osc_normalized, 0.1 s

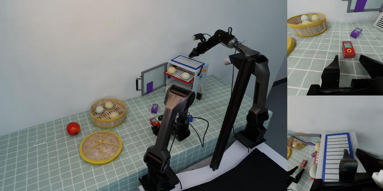R 502 -242 304, 63 32 -71, 35 -93 -11, 31. L 277 123 31, 87 5 -50, 5 -100 -2, 69. Camera -441 580 841, 73 -37 -58, -45 -89 0

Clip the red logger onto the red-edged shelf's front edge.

[0.000, 0.000, 0.000, 0.000, 0.000, 0.000, 0.35, 0.009, -0.002, -0.003, -0.001, 0.001, 0.004, -0.42]
